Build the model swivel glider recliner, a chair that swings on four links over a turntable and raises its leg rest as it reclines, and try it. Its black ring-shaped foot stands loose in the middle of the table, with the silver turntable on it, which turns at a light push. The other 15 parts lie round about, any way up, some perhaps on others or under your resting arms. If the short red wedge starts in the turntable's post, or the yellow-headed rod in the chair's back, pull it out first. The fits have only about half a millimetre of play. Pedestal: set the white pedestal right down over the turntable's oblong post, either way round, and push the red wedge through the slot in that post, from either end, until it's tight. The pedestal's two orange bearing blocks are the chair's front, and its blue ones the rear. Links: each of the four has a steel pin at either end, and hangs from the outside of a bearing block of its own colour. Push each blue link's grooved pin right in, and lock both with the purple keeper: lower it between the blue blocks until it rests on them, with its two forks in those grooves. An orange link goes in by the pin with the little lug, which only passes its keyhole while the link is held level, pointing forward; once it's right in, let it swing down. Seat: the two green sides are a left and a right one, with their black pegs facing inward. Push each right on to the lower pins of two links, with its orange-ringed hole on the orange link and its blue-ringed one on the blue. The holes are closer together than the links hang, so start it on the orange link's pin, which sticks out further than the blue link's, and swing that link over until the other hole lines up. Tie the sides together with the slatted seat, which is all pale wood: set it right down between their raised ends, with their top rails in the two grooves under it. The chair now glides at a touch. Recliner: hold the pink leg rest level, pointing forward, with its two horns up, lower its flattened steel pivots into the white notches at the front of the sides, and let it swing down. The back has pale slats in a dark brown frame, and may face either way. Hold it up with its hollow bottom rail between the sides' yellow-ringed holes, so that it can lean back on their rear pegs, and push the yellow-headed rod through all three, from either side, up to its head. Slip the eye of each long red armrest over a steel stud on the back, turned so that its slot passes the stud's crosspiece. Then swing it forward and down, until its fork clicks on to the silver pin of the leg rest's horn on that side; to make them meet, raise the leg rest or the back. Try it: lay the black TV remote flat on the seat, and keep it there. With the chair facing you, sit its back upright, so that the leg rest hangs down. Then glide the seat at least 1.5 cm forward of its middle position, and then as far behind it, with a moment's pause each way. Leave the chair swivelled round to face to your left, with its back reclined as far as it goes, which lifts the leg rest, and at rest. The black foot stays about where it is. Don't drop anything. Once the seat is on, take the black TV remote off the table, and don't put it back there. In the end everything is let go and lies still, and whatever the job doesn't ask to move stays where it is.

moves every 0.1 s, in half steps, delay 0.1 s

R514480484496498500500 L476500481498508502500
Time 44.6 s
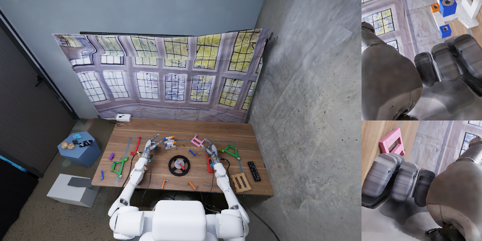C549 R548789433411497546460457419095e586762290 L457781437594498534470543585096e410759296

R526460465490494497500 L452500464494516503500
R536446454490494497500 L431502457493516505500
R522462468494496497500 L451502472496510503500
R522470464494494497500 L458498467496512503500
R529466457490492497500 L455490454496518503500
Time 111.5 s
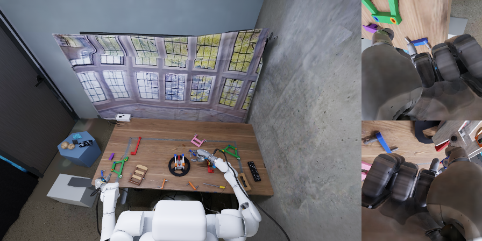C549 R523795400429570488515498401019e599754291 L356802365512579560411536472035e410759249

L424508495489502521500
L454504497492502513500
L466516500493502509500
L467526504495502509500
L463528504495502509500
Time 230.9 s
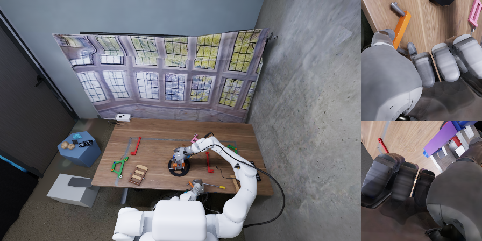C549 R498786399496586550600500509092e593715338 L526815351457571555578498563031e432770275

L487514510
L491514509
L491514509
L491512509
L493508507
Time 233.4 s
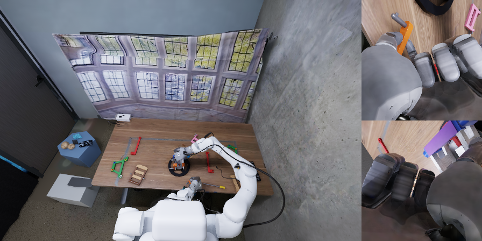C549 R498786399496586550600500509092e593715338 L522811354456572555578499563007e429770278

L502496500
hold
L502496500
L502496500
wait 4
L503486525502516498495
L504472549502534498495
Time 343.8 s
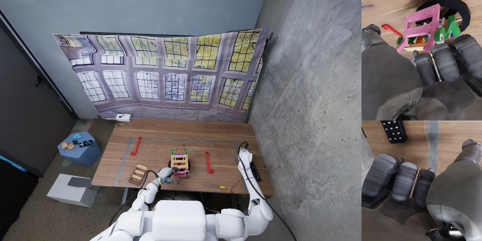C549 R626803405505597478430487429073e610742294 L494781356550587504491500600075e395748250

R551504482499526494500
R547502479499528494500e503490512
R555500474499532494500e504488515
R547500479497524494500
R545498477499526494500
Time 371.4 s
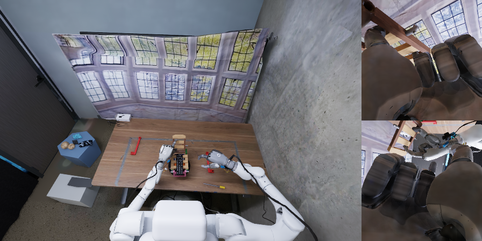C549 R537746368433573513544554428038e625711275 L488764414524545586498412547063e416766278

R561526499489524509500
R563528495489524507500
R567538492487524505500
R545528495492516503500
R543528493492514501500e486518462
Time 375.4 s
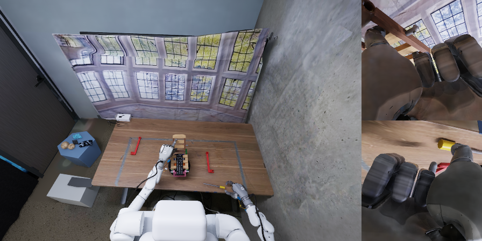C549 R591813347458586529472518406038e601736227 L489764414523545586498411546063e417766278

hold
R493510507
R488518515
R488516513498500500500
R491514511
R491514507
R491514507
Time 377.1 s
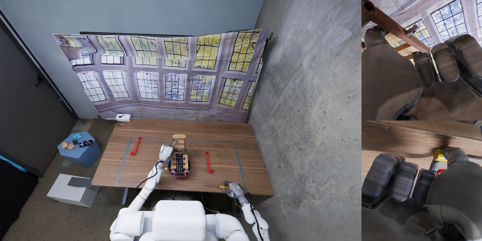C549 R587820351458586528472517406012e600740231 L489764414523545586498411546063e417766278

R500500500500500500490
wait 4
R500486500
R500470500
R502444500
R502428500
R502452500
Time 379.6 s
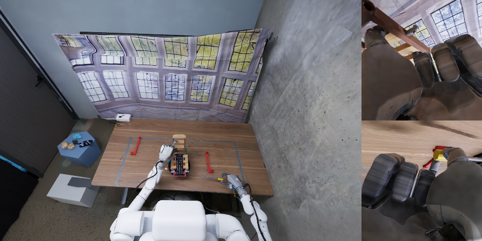C549 R580805365454584529475518405012e603741235 L489764414523545586498411546063e417766278

R466478566504494502490
R466476568504494502490
R466476568504494502490
R468474569502492502490
R470472569502492500490
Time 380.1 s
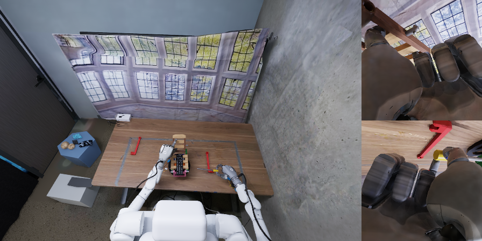C549 R572801380450582527479519404012e604746248 L489764414523545586498411546063e417766278

R472470567504494500490
R472468567502494500490
R472468567500494498490
R474464567502494496490
R476462566500494496490
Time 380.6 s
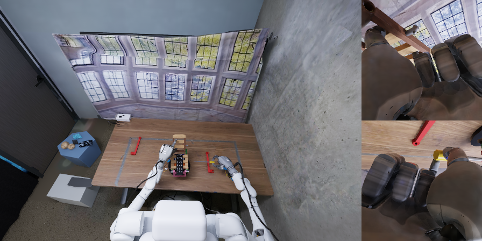C549 R566794395449582526484520403012e606749261 L489764414523545586498411546063e417766278

R483464558500494496490
R488466551
R491474541500496498490
R492484529
R490488519
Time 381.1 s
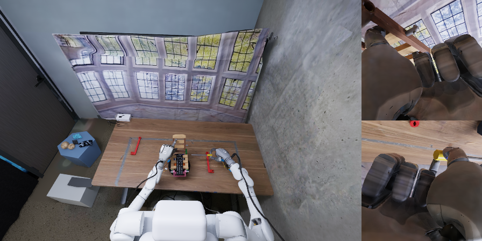C549 R562787405450583523487520403012e606750271 L489764414523545586498411546063e417766278

R482494512500500498490
R479496508
R479494506
R483496506
R485496506500498498490
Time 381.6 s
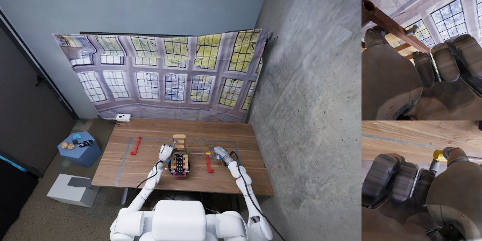C549 R559786408450584523487520403012e606750274 L489764414523545586498411546063e417766278

R485496506
R487496507
R494498503
hold
hold
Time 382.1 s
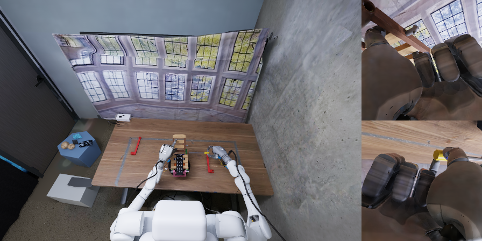C549 R557786408451584523488520403012e605751275 L489764414523545586498411546063e417766278

hold
R494502503 L500506502
R490502503500498500490 L500514504502502500490
R490502503 L502514502
R496500502 L502512502
L502506500
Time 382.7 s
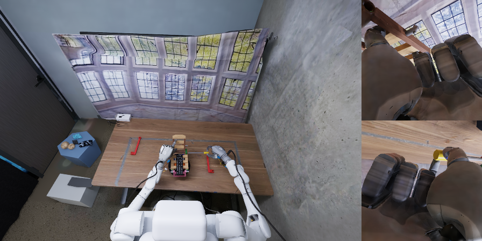C549 R555786409451584523489520403012e605751275 L488766415524544587498411546063e417766279

L502504500
L502504500
L502504498
L502510498
L502514500
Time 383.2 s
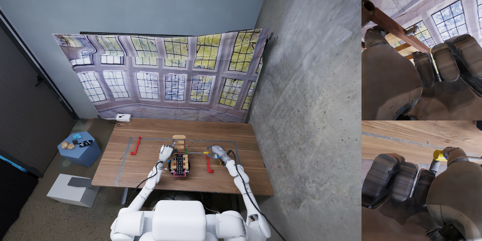C549 R555786409451584522489520403012e605751276 L488767415524544587498411546063e417766279

L502514500
L502506500
hold
hold
hold
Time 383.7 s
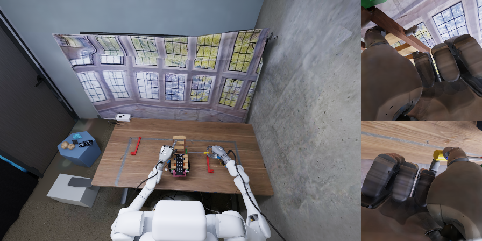C549 R555786409451584522489520403012e605751276 L489769415524544587498411546063e418766279

L502488498
L500476498
L500478498
L496490498
hold
hold
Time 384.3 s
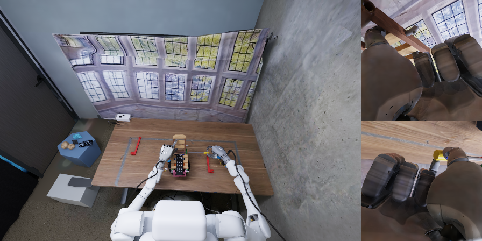C549 R555786409451584522489520403012e605751276 L489766415524544587498411546062e417766279

hold
hold
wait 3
R500500500500498502490 L500502500
L500502500500500498490
L500504500
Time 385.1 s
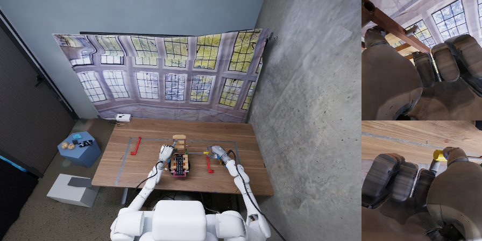C549 R555786409450584522490519402012e605751276 L489766414524544587498411545062e417766279

L500508500
L502508500
L502506500
L502510500
L504514500
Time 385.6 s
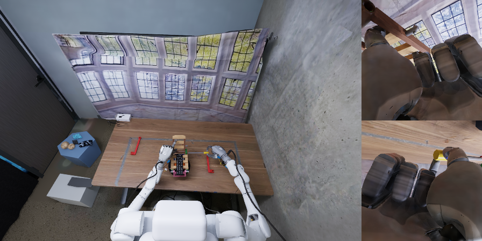C549 R555786409450584522490520402012e605751276 L488767415524543587497411545062e417766279

L504516500
L502510500
hold
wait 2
R498500500 L504506502
R494500499 L504512502
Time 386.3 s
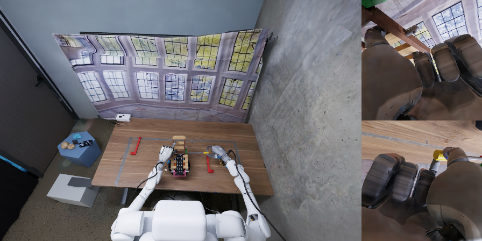C549 R555786409450584522490519402012e605751276 L488769415524544587497411546062e418766279

R494500499500498502490 L502514500
R494500499 L502514500
L502514500498500500490
L504514500
L504508500
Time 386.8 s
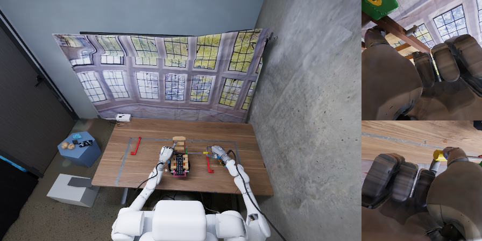C549 R554786409449583521491519402012e605751276 L489773415524544586497411546062e419767280

L502504500
hold
hold
L502498498502500500490
L500496498504500500490
R498500500 L500498498
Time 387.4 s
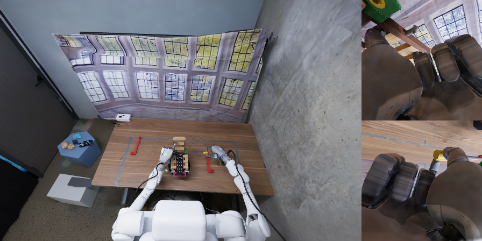C549 R554786409449583521491519402012e605751276 L489773415524544587497411546062e419767280

R496500500
R494500499
R494500499
R490500499
R486500498
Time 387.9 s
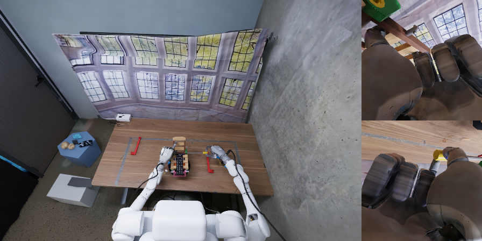C549 R553786409449583521490519402012e604751276 L489773415524543587497411545062e419767280

R488500499
R494500499
hold
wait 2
R496500498500504500490
R494500497500506500490
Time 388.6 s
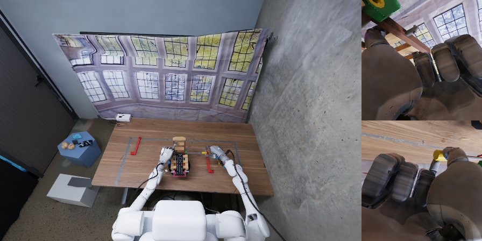C549 R552786409449583522490519402012e604752276 L489773415524543587497411545062e419767280

R493500495
R496500498
R498500500
R496500500
R492500499
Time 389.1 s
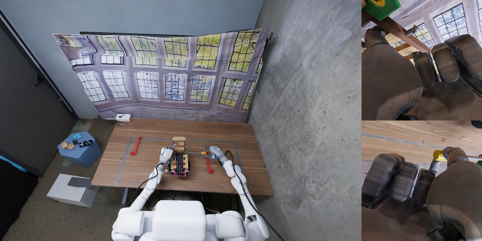C549 R550786408449583523488519403012e603753275 L489773415524543587497411545062e419767280

R486500498
R484500498
R488500499
R492500499
R496500500
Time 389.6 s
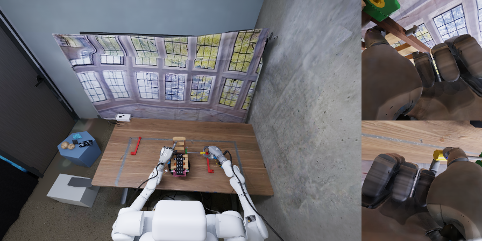C549 R548786408449583523488519403012e602754275 L489773415524543587497411545062e419767280

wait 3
R480500498
R464500498
R452500498
R452498498
R442496495 L504500498
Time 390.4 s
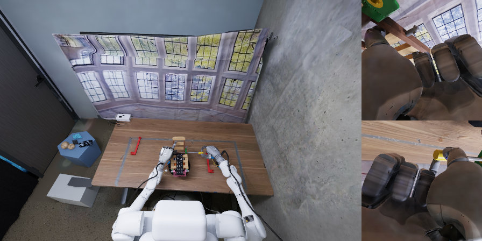C549 R544787409451584524486519403012e600755275 L488773415523543587497411545062e419767280

R433494490500494504490 L508502497
R425494485500492504491 L509502495
R420492480499490506491 L513504493
R418492476499488506491 L515502492
R425492473501486506491 L519502490
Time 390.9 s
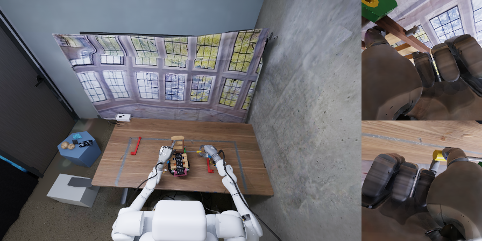C549 R540787412454585526482519404011e597757277 L485773416521543588496410544062e419767280

R423492471501484508491 L524502489
R419492470499484508491 L524502487498506498490
R417492470499484508491 L524502487498506498490
R415492470499484508491 L526502487500506500490
R413492467499484508491 L528502487500506500490
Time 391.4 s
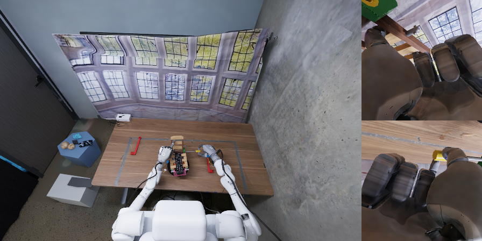C549 R538787413454585526482520404011e596758278 L485773417521543588496411545062e419767280

R415492468499484508491 L528502487500506500490
R429492469499486506491 L526502487498506498490
R491498495 L506500497
L506500499
L506500499
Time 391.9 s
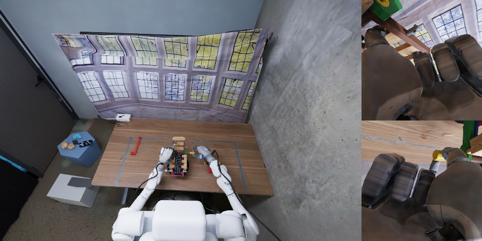C549 R526786408449583522489518402011e594760277 L488773415523543587497411545062e419767280

L504500497
L504500497
L504500498
L504500498
L504500498
L504500497
L504500497
L504500498
L504500498
R494500497501506506492 L504498502500504502490
R489500495501510510492 L503498506499508506490
R487500494499510510492 L502500504500506504490
R490500497499508508492 L496500503
R494498501500504504492 L494502503
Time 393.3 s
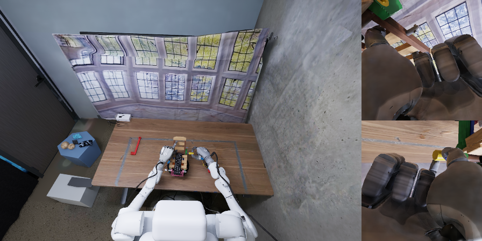C549 R524786407446581525483518403010e591761275 L489773415526544586500411545062e418766281

R494498501 L494502503
R494498501 L494502503
R494498503 L496500502
R488498503
R484498502
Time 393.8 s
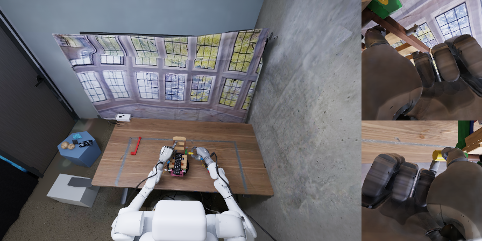C549 R523786407446581525482518403010e590762274 L489773416526544586500411545062e418766282

R480498502
R486498500
R494498501
hold
hold
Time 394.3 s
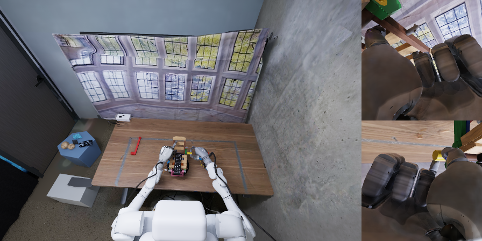C549 R521786407446581525482518403010e589763275 L489773416526544586500411545062e418766282

R494498499500502502493
R489494495500506500493
R491494495
R492496497
R496498500
hold
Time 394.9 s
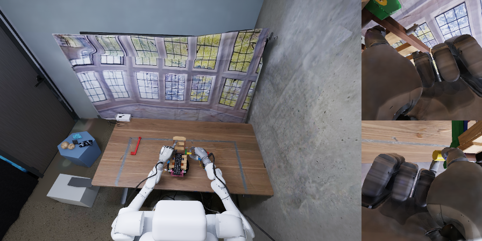C549 R520786406447581526479518404010e588763274 L489773416526544586500411545062e418766282

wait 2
R498498500500500500533
R498498500500500500533
R500500500500500500523
R504506500
R504506500
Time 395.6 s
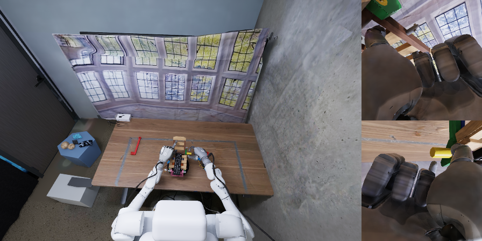C549 R519785406447580526480518404037e588763274 L489773416526544586500411545062e418766282

R504504500
R504504500
hold
hold
hold
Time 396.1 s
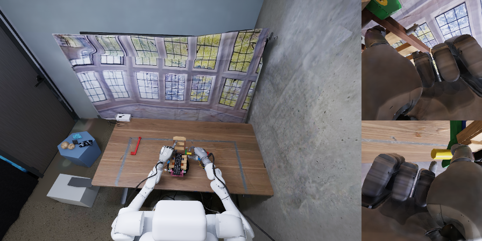C549 R519785406447581526479518404037e588763274 L489773416526544586500411545062e418766281

hold
L499504506490500501490
L499506510478500501490
L501504510474500501490
L501504510476500501490
L499502506486502502490
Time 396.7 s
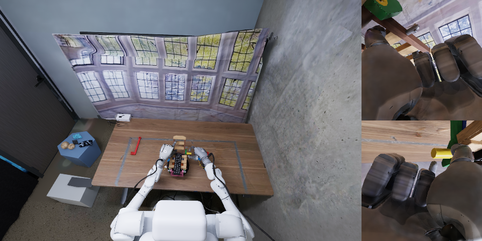C549 R519785406447581526479518404037e588763274 L489774418525556579500418558062e416766281

L500500502496502502516
L500500500500500500516
L500500500500500500515
L498500500
L498500502
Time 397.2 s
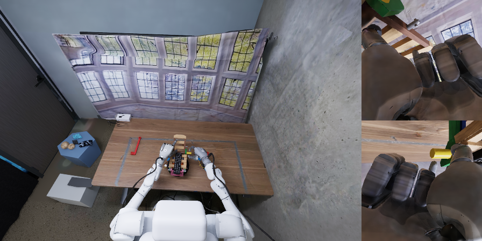C549 R519785406447581526479518404037e588763274 L489774418525559577501421561073e415765282

hold
hold
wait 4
L492476479
L485452458
L457440471499490494464
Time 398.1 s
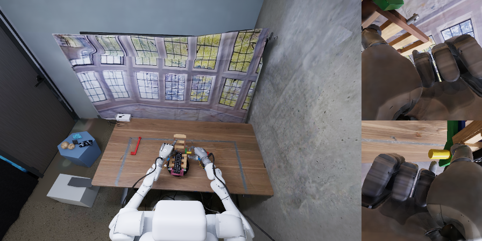C549 R519785406447581526479518404037e588763274 L488771416525559576501421561073e415765280

L430446496497482490464
L425464519497478488485
L432480532497478488500
L437490537496478485500
L456496527497486490500
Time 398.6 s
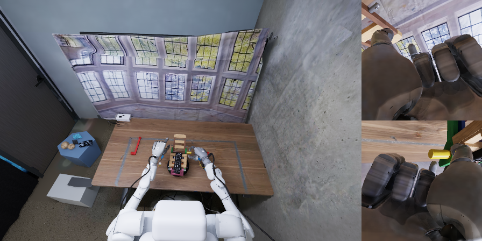C549 R519785406447581526479518404037e588763274 L473762418519559578485423562036e413765274

L457496525497484490500
L444496532497480490500
L433496536498478486500
L455496525497486490500
L453500521497484490500
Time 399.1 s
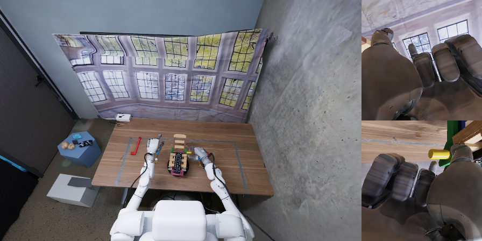C549 R519785406447581526479518404037e588763274 L459761426512560579468427560037e418766276

L441502525495480487500
L428504530496478485500e514504514
L453500519497486490500e507502511
L454504515497484490500
L444510517495480487500
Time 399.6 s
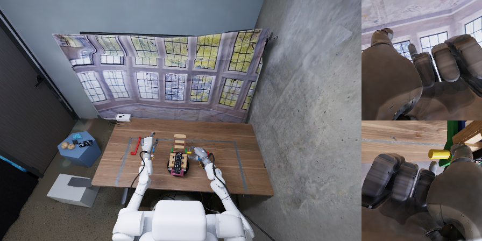C549 R519785406447581526479518404037e588763274 L447761430507561579454432557037e421767278

L431514520494478485500
L429516518494478483500
L428520514492476481500
L434522512492478483500
L437524509492478483500
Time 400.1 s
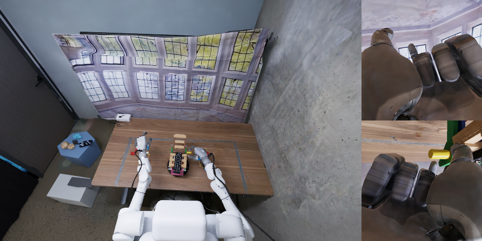C549 R519785406447581526479518404037e588763274 L429766434500566575435443550037e427769281

L435530504492476483500
L443530503492478483500
L446536500492480481500
L442538497490478481500e516500516
L450538494492480483500
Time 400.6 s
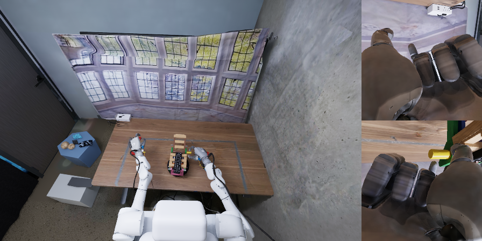C549 R519785406447581526479518404037e588763274 L414774435497572569419458540037e432769284

L457538493492482483500
L453548488488478480500
L459544487490480483500
L467544486490482481500
L466554482488480478500
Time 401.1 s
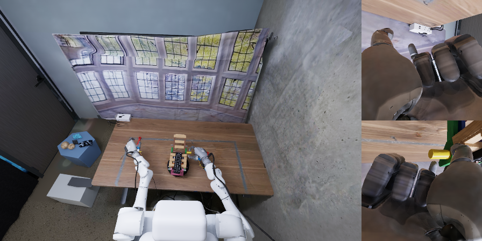C549 R519785406447581526479518404037e588763274 L404784432497578563408473529037e436769288

L472546483490482483500
L480548482488484482500
L481558476486482478500
L483552478488484482500
L488552484491488487500
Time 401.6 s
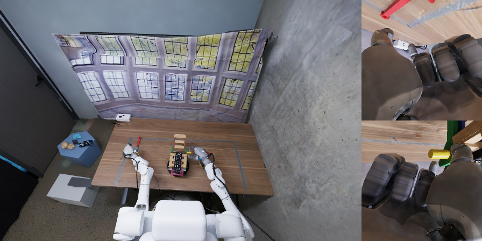C549 R519785406447581526479518404037e588763274 L397797426501584554402491516037e441769291

L491552491493490489500
L493554491493490489500
L497542494495492491500
L497534496497494494500
L498522498497496496500
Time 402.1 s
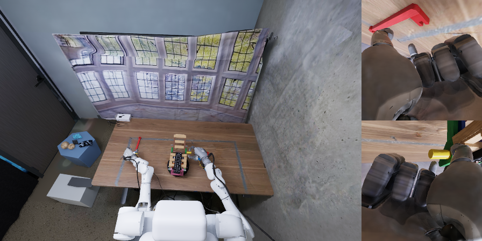C549 R519785406447581526479518404037e588763274 L395808425504586550400499510037e444768294

L502518500
L504516502
L504520502
L502518502
L502516502
